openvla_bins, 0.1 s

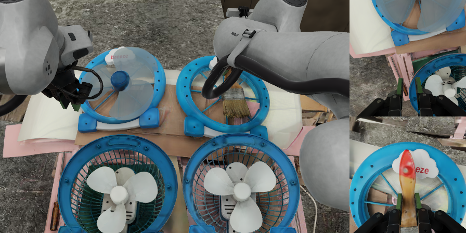R 154 -131 1067, -24 33 91, 96 -4 27, 24. L -242 -30 879, 2 48 88, 97 20 -13, 24. Camera 971, 0 -51 -86

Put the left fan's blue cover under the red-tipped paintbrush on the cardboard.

128 128 128 128 128 128 0 128 128 128 128 128 128 67
